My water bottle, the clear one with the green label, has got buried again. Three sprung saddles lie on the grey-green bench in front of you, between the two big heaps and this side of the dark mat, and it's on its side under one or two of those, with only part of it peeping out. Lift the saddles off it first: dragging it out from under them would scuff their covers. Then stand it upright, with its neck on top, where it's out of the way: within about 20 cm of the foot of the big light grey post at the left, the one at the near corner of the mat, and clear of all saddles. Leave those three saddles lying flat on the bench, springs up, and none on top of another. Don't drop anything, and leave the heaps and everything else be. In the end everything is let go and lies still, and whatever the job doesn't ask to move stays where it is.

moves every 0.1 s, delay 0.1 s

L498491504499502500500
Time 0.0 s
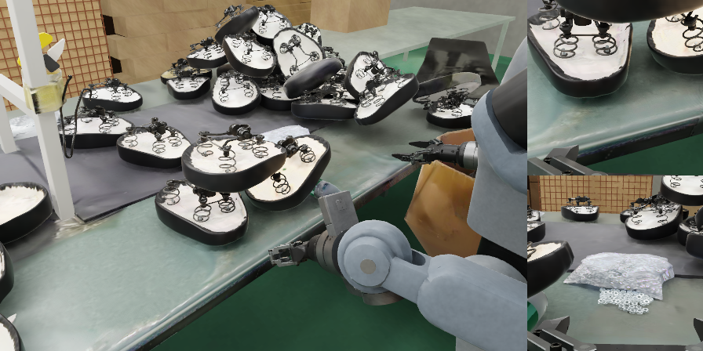C529 R599628519431524568569498572103e710609399 L515631412471557577593497537104e612598306

L496483507499504501500
L494474511499505503495e465494481
L495474511498505502495e454479468
L496475511497506502494
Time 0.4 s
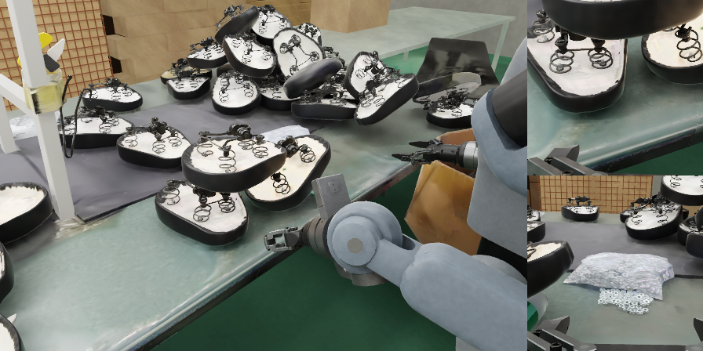C529 R599628519431524568569498572103e710609399 L513624415474558578595498532101e601595301

L495476510497506502500
L494478510497506502500e442452471
L494479511497507502500e444455480
L493480513496508502500
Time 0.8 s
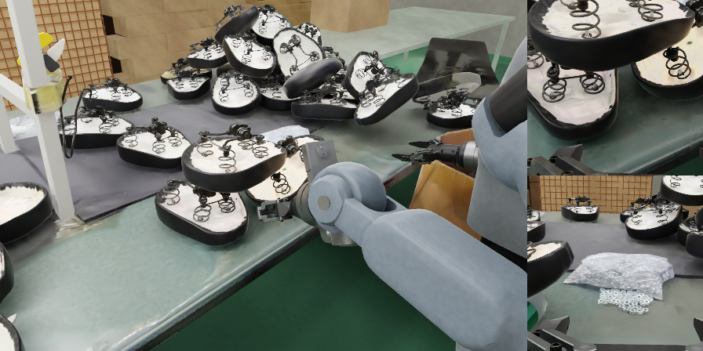C529 R599628519431524568569498572103e710609399 L511614420480559578597501524097e578579289

L490480513496507503500
L489481515496507503495e450464500
L489484515496508503495e450463504
L487485517496509503495
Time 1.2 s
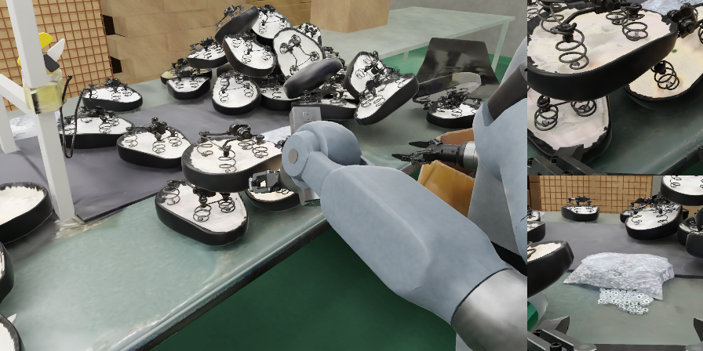C529 R599628519431524568569498572103e710609399 L508605427487563577599506512095e556565287

L487486518496509502500
L485487519496510503500
L485489520496510503500
L483491521496510503500e459475524
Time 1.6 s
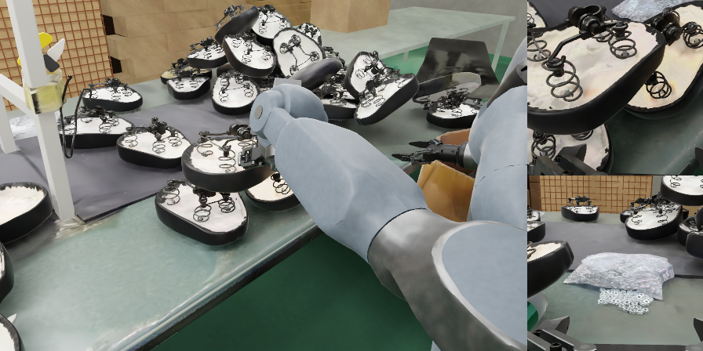C529 R599628519431524568569498572103e710609399 L504599435496567574599510497091e537555294

L483493521495510503500e461475526
L483496521495511503500
L483497522495511503500
L482498522495510503500
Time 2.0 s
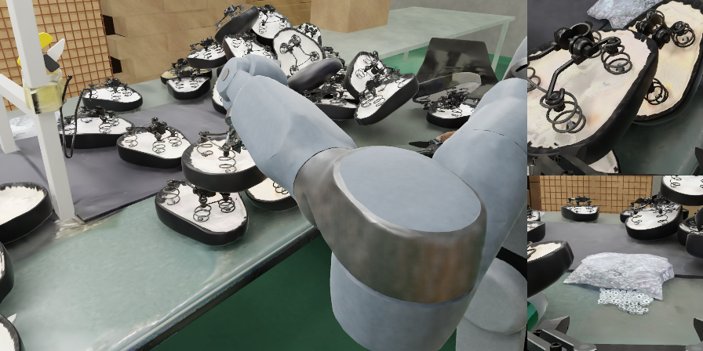C529 R599628519431524568569498572103e710609399 L499597444505572569597514479091e522546305

L483498523496511503500
L482499523496511503500
L482500523495511503500
L482500523495511503500
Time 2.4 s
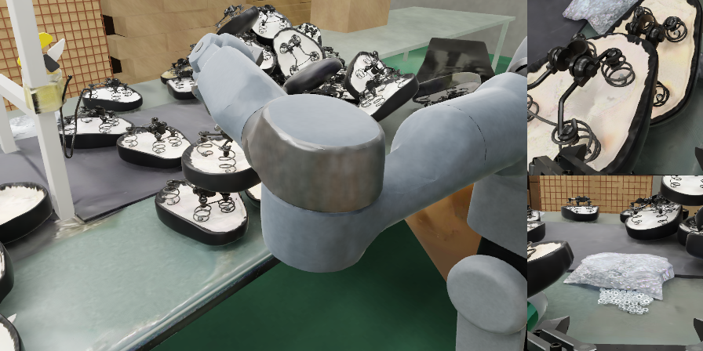C529 R599628519431524568569498572103e710609399 L493597454513577563591516461091e510541320

L482500523496510503500
L481500523496510503500
L482500523495511503500
L482500523495510504500
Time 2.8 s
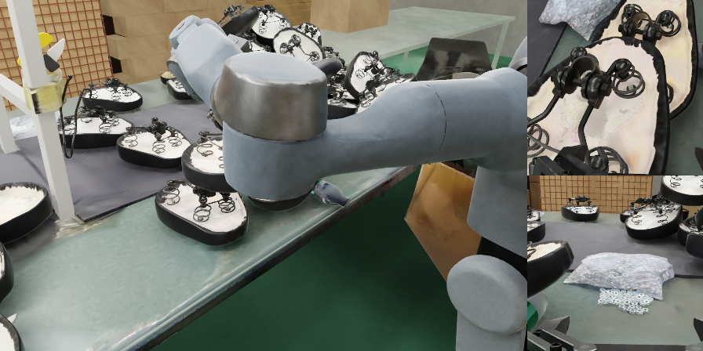C529 R599628519431524568569498572103e710609399 L488597463520582554582517445091e501536336

L481500523496510504500
L482500523496510503500
L481501522495510503500e494484548
L482501520495509503500e497484546
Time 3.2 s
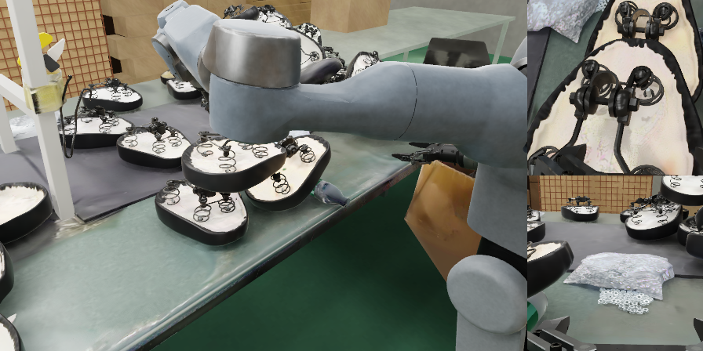C529 R599628519431524568569498572103e710609399 L482597473524586545570517431091e497531355

L483499517496507502500
L486499514497505502500
L491501507499502501500
L494501505499503501500
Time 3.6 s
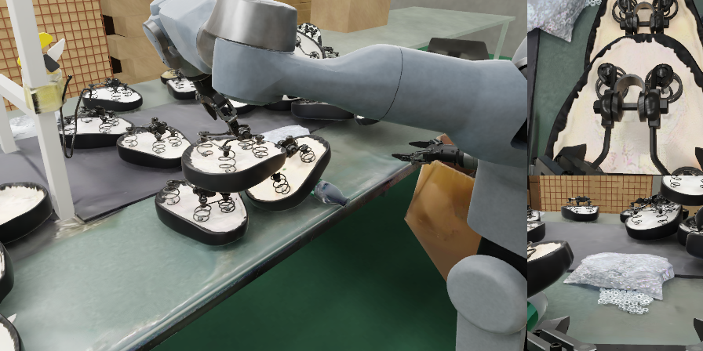C529 R599628519431524568569498572103e710609399 L478597480526589538562515423091e497526370

L494501506498504501500e503492518
L495500508498503501500e503490520
L493499505499502501500
L494500504499502501500
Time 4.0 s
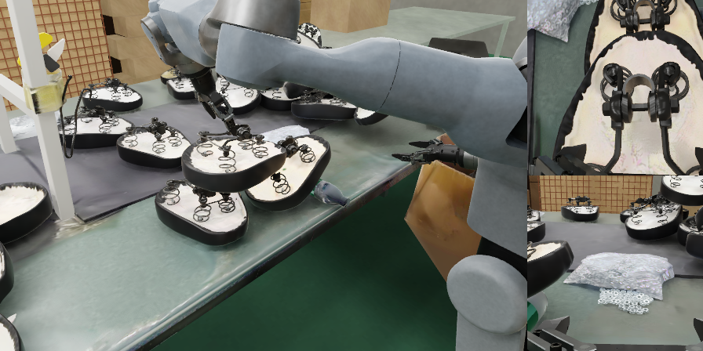C529 R599628519431524568569498572103e710609399 L476597482527590535557514419091e498524376

L496501505499502500500
L497501505499502500500
L496500504499502500500e504492513
L498500502e503492508
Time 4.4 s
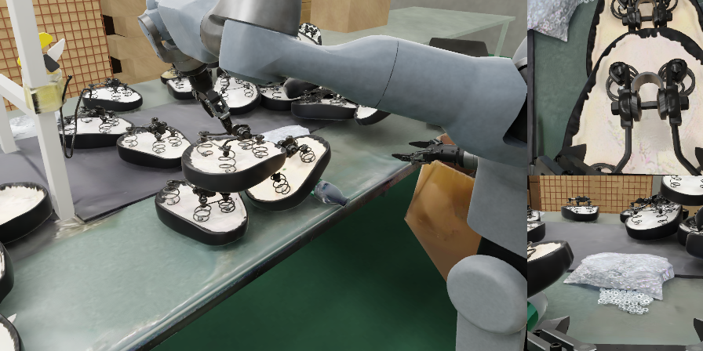C529 R599628519431524568569498572103e710609399 L475597484528590533555514417091e498524381

L496500500
L498500500
hold
hold
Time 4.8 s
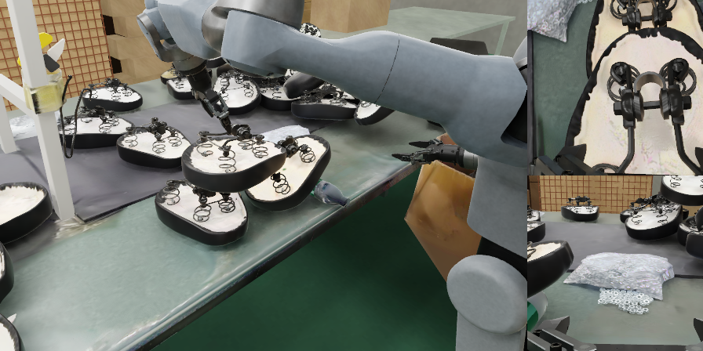C529 R599628519431524568569498572103e710609399 L474597485527591532554513417091e499522382

hold
L505508496500497501500
L509515492500494500500
L510512491500497499500
L509511499
L507512504
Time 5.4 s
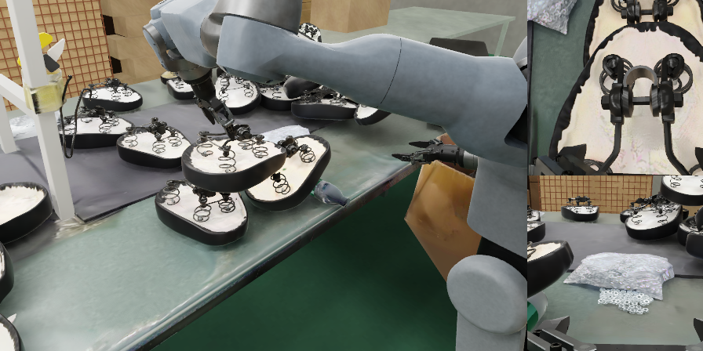C529 R599628519431524568569498572103e710609399 L476601483525590535559514420091e498523377

L506512502499499500500e501497503
L505510502e501496503
L503508503
L503508503
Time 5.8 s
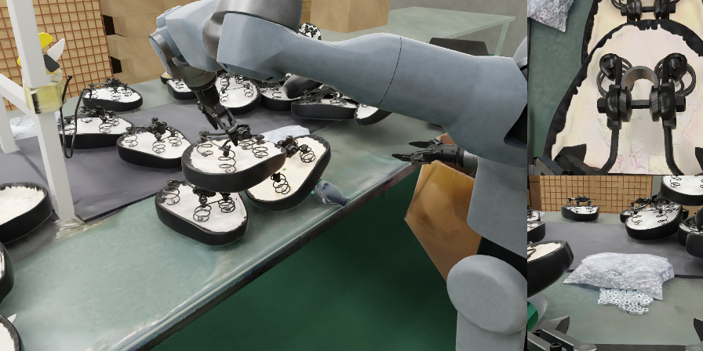C529 R599628519431524568569498572103e710609399 L477605484525591534560514421091e498523378

L503506501
L502504501
L503505502
L504506503
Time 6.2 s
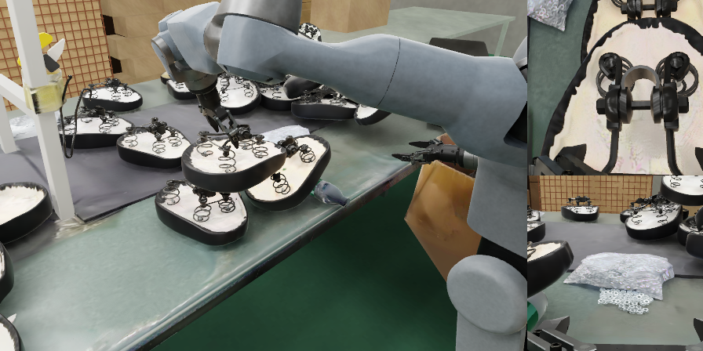C529 R599628519431524568569498572103e710609399 L478607485525591534560514421091e498523379

L504506503
L503505502
L502503500500501500460
L502501500500501500460e501495501
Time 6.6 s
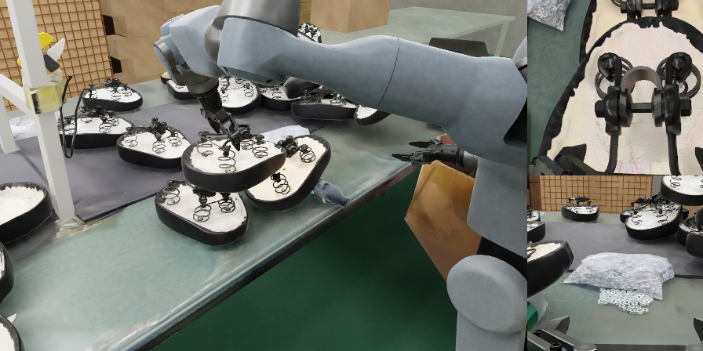C529 R599628519431524568569498572103e710609399 L478609485525591534559514421086e498524379

L501501500500500500460e501495501
L501499501500500500460
L500500500500500500460
L500501499500500500460
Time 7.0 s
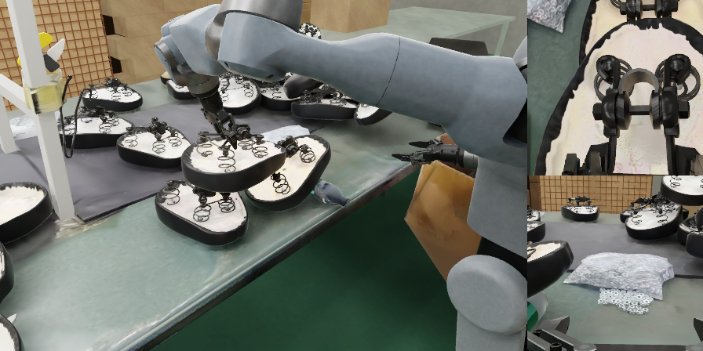C529 R599628519431524568569498572103e710609399 L479609486525590535559514421053e498523380

L500501499500500500460
L500501499500500500460
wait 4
L500490500
L500480500
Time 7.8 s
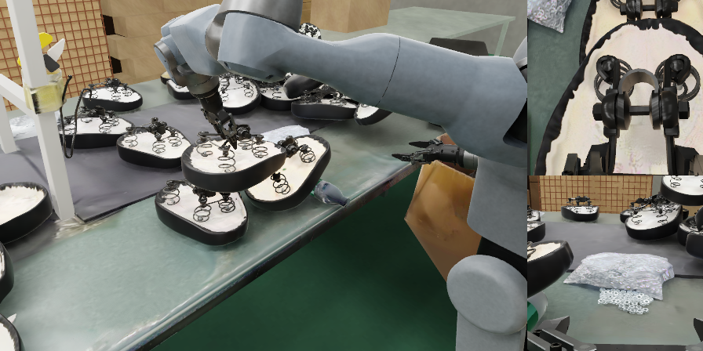C529 R599628519431524568569498572103e710609399 L479609485525590535559514421052e498523379

L499471499
L496465501
L491464498503498501490
L487467493503497501490
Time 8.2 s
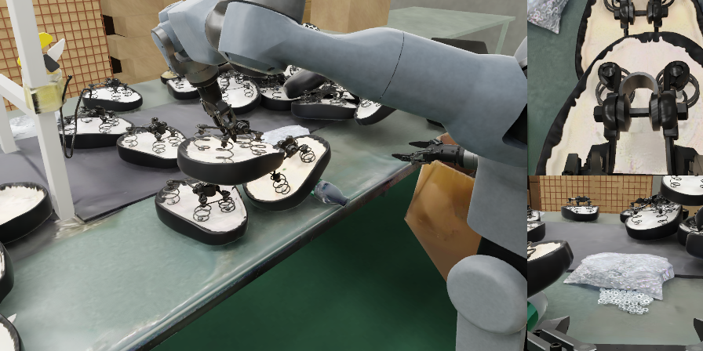C529 R599628519431524568569498572103e710609399 L478602483525591532559512420051e499520378

L486473488502497500490
L486478486502497500490
L483481485502497500490
L483483484502497500490e503490487
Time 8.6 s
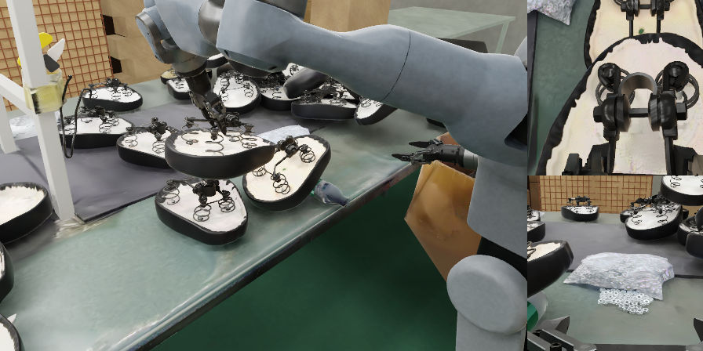C529 R599628519431524568569498572103e710609399 L472595475523591534563512423050e499517372

L483485485503497500490e503489487
L481484484503497501490
L482485484503497500490
L483486484502497500490
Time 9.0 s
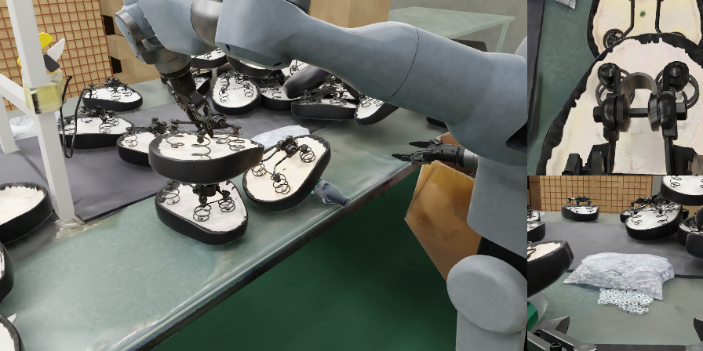C529 R599628519431524568569498572103e710609399 L466593467522591535566513426049e499516366

L481488484502496500490
L481488484502496501490
L481488483503497501490
L482488483503497500490
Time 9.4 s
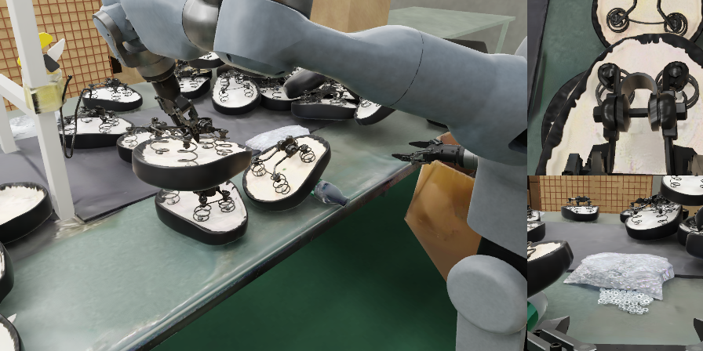C529 R599628519431524568569498572103e710609399 L459593458521591536569512429049e499516361

L481489483502496500490e503493492
L481489483502497501490e503492494
L480488484503497501490
L481489484503496500490
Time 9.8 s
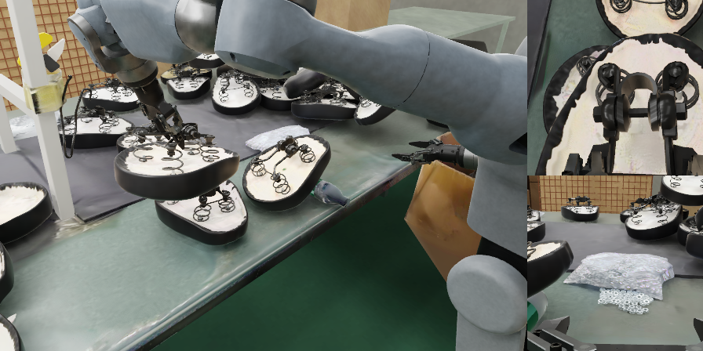C529 R599628519431524568569498572103e710609399 L452592448519591537572512432049e500516357

L481492483502496500490
L481492484502497501490
L480494484502497501490
L481496483502496500490e501497497
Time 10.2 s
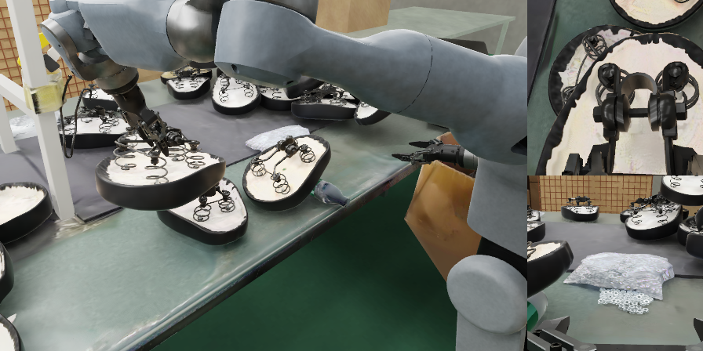C529 R599628519431524568569498572103e710609399 L445593440518591538575512435049e500517353

L481499484502496500490e501497498
L481498484502497501490
L481500486503497501490
L483504485502497500490
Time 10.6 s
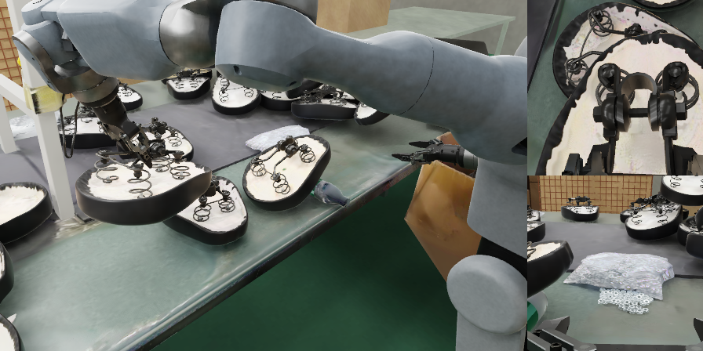C529 R599628519431524568569498572103e710609399 L438595431516591539578512439049e500518352

L484508486502497500490
L484508488503497501490
L485511489502497501490
L486512491502497500490e498503505
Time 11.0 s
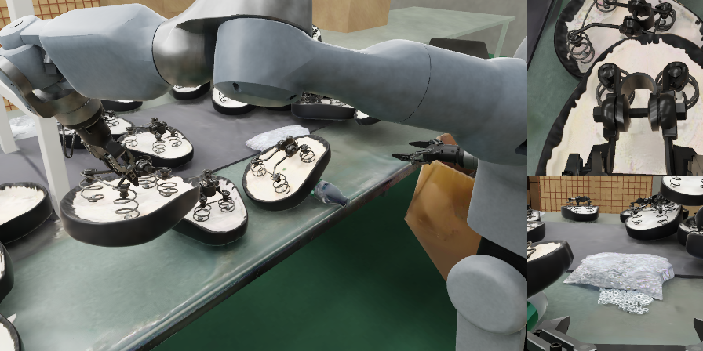C529 R599628519431524568569498572103e710609399 L432602423515590540580512441049e499521351

L487514494502498500490e498504506
L487516493501498501490
L488517495502498501490
L489516497503498501490
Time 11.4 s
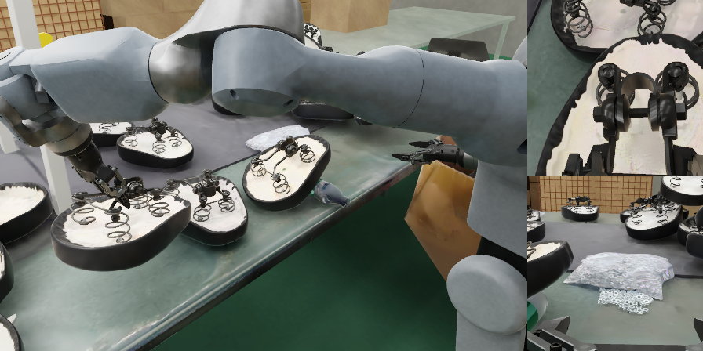C529 R599628519431524568569498572103e710609399 L429612418515591540582511443049e498525353

L489516497503498501490
L489516496502498501490
L489517497502498501490
L489517499502498501490
